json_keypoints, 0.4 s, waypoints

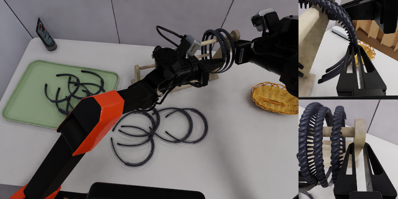R 501 -218 215, 78 36 -51, 42 -91 0, 12. L 438 -172 200, 41 -91 3, -86 -37 36, 4. Camera 67 -3 657, 44 5 -89, 11 -99 0
{"right": {"points": [406.9, -261.1, 276.1, 494.5, -203.6, 215.5, 507.6, -232.2, 215.5]}, "left": {"points": [388.8, -62.5, 196.3, 427.2, -176.5, 203.9, 447.8, -167.6, 195.1]}}

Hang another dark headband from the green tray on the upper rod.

{"right": {"points": [407.1, -261.6, 276.1, 496.9, -208.9, 215.6, 505.3, -227.0, 215.5]}, "left": {"points": [389.0, -62.4, 196.1, 421.7, -178.9, 206.2, 453.3, -165.3, 192.8]}}
